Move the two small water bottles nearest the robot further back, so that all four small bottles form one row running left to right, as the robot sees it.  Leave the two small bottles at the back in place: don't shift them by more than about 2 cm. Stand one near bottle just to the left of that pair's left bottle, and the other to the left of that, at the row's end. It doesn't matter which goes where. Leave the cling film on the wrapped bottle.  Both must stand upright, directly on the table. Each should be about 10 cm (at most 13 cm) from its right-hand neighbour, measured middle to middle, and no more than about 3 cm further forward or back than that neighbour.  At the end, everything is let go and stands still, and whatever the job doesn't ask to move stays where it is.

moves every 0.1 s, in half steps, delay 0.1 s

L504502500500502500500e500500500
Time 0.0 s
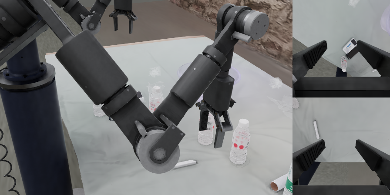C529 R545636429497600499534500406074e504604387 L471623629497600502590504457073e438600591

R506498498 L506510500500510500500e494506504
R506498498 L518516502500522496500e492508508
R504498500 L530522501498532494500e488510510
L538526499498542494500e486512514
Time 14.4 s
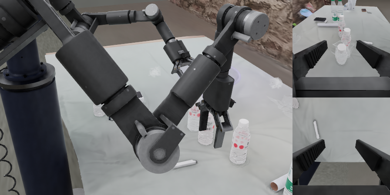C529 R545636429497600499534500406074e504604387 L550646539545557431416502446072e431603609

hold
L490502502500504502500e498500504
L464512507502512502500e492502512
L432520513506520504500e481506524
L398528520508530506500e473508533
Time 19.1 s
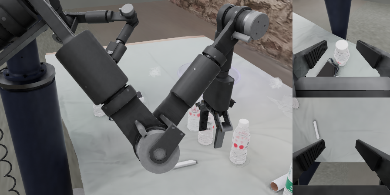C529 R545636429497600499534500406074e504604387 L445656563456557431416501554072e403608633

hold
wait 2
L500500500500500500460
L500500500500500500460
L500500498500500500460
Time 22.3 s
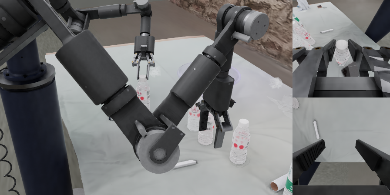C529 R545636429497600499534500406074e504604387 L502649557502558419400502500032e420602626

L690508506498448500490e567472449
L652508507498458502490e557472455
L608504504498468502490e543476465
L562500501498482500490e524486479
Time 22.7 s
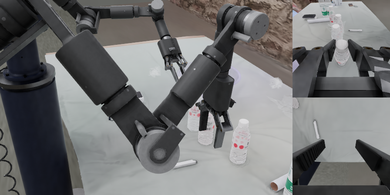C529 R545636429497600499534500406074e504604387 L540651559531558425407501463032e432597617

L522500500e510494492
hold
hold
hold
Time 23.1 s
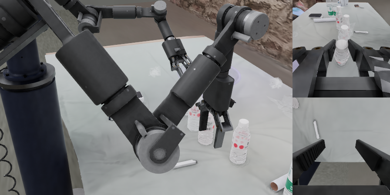C529 R545636429497600499534500406074e504604387 L545652559535558426409501458032e435596614

hold
L500502500
L500508500
L500510498
L500508498
L500506500
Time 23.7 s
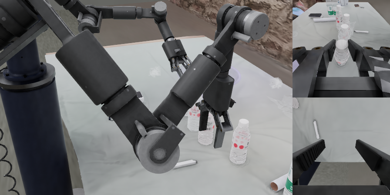C529 R545636429497600499534500406074e504604387 L545653559535557426409501458032e435596614

L500506500
L500506500
L500506500
L500504500
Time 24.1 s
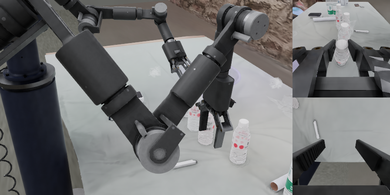C529 R545636429497600499534500406074e504604387 L545655559535558426409501458032e435596614

L500504500
L500506500
L500504500
L500504500
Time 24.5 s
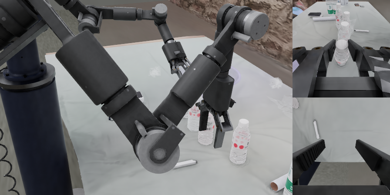C529 R545636429497600499534500406074e504604387 L545655559535558426409501458032e436596613

L500506500
L500506500
L500504500
L500504500
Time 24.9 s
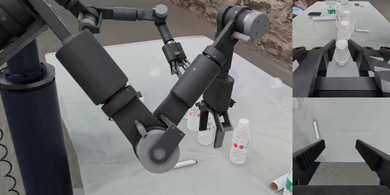C529 R545636429497600499534500406074e504604387 L545656559535557426409501458032e436595613

L500504500
hold
hold
hold
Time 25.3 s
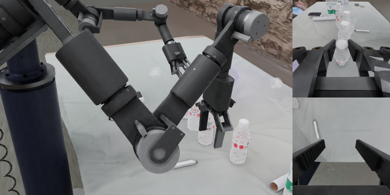C529 R545636429497600499534500406074e504604387 L545656559535557426409501458032e436595613

hold
L498502500500500500540
L498500500500500500540
L500500500500500500539
L500500500500500500520
L500500500500500500507
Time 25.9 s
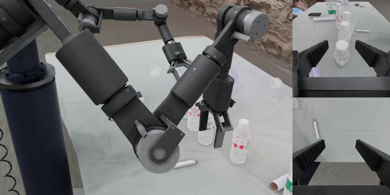C529 R545636429497600499534500406074e504604387 L545656559535557426409501458072e436595613

hold
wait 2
L496492506
L494482514
L492478518
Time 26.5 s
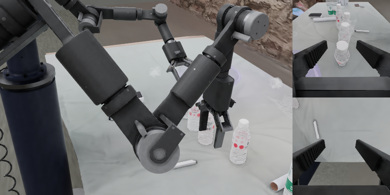C529 R545636429497600499534500406074e504604387 L545654560536557426409502458072e435595614

L492478518
L492480518
L492480518
L492480518
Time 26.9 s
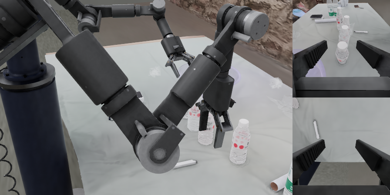C529 R545636429497600499534500406074e504604387 L544649564536557426409502458072e433595617

L492480518
L492480518
L492480518
L492480518
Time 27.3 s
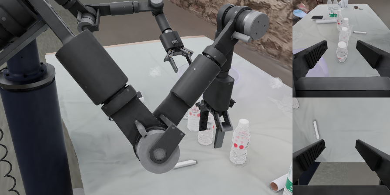C529 R545636429497600499534500406074e504604387 L542645567536557426409502458072e432595620

L492478518
L496488510
L500498504
hold
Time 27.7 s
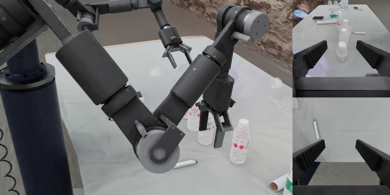C529 R545636429497600499534500406074e504604387 L541642569536557426409502458072e431595622

hold
hold
hold
hold
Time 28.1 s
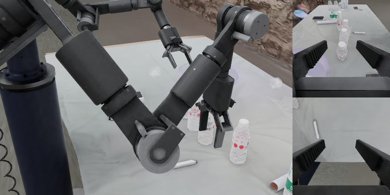C529 R545636429497600499534500406074e504604387 L541642569536557426409502458072e431595622

hold
hold
hold
hold
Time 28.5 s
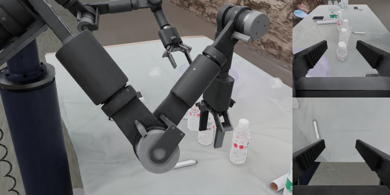C529 R545636429497600499534500406074e504604387 L541642569536557426409502458072e431595622

hold
hold
hold
hold
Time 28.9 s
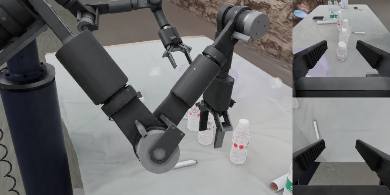C529 R545636429497600499534500406074e504604387 L541642569536557426409502458072e431595622

done
